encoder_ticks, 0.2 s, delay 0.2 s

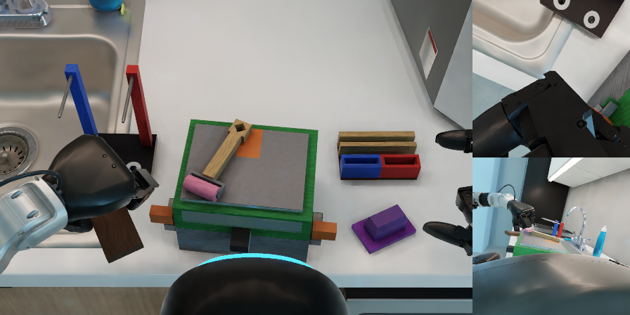R joints -8 -35 -23 -11 24 36 23, 318 -201 139, 21 97 15, 94 -24 23, 96, tips -43 24 119, -49 133 115, -61 44 48. L joints -19 71 -15 -14 30 -24 -20, 293 175 85, 2 -2 -100, 47 -88 3, 42, tips 40 62 123, 43 112 118, 60 45 48. Camera -114 -2 757, 59 3 -81, 4 -100 -2
1955,1651,1783,1918,2325,2457,2306,96,-43,24,119,-49,133,115,-61,44,48,1832,2856,1879,1892,2392,1778,1823,42,40,62,123,43,112,118,60,45,48

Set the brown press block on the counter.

1955,1651,1783,1918,2325,2457,2306,96,-43,24,119,-49,133,115,-61,44,48,1820,2741,1802,1972,2540,1888,1831,28,40,62,123,43,112,118,60,45,48
